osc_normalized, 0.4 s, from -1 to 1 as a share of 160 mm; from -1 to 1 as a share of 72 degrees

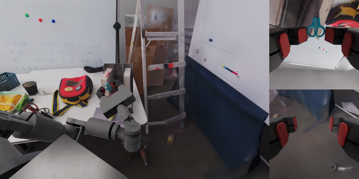R 714 -415 -212, 76 -1 -65, -1 -100 0, 106. L 654 557 251, 57 80 -16, -80 51 -32, 29. Base. Head 31 35. Camera 123 27 731, 70 42 -57, 51 -86 0

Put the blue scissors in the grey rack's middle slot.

[-0.006, 0.004, -0.018, 0.000, 0.000, 0.000, -1.00, 0.265, -0.271, -0.108, 0.253, 0.122, -0.197, 0.63, 0.000, 0.000, -0.001, 0.000, 0.000]
